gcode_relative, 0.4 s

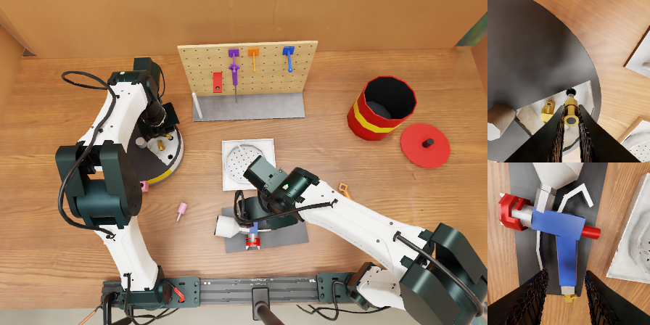R 190 -42 68, 1 10 -99, 97 23 3, 43. L 429 251 67, 3 -1 -100, 38 -92 2, 16. Camera 68 26 801, 34 0 -94, -3 -100 -1

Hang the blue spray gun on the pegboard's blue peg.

T1 G91 G1 X-4.2 Y0.9 Z-30.3 A-2.0 B0.8 C-0.7 S44.4
T2 G91 G1 X0.0 Y0.0 Z0.0 A0.0 B0.0 C0.0 S0.0
